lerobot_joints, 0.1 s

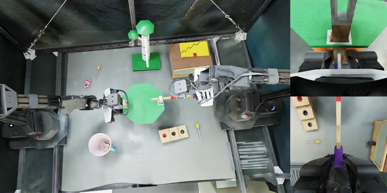R joints -12 -24 31 1 82 -10, 43 -248 199, -1 1 -100, 100 -1 -1, 16. L joints 11 -2 52 -136 14 142, 45 67 96, -4 -80 -60, -100 2 3, 20. Camera -184 -12 1019, 28 -1 -96, -9 -100 -1
{"right_j1.pos": -12.1, "right_j2.pos": -24.4, "right_j3.pos": 31.2, "right_j4.pos": 0.7, "right_j5.pos": 81.7, "right_j6.pos": -10.5, "right_grip.pos": 25, "left_j1.pos": 11.1, "left_j2.pos": -2.5, "left_j3.pos": 51.8, "left_j4.pos": -135.5, "left_j5.pos": 14.2, "left_j6.pos": 142.5, "left_grip.pos": 32}

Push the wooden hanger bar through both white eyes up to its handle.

{"right_j1.pos": -11.8, "right_j2.pos": -23.2, "right_j3.pos": 30.2, "right_j4.pos": 0.5, "right_j5.pos": 81.4, "right_j6.pos": -10.1, "right_grip.pos": 0, "left_j1.pos": 11.3, "left_j2.pos": -2.3, "left_j3.pos": 51.8, "left_j4.pos": -134.8, "left_j5.pos": 14.0, "left_j6.pos": 141.8, "left_grip.pos": 0}
